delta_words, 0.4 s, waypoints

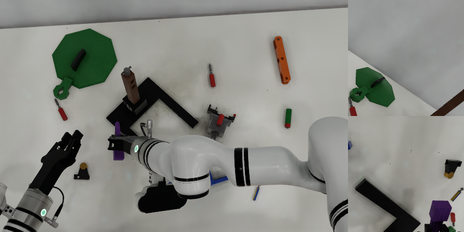R -122 938 233, -46 81 36, -89 -43 -15, 15. L -214 878 220, 35 33 88, 75 -66 -5, 28. Camera 1038, 0 96 29, 100 0 0

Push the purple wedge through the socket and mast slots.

R right 16 up 16 tipnear 3 cw 9 tipleft 5 close 15 L right 30 down 5 near 25 tipnear 7 cw 4 tipright 6 close 1
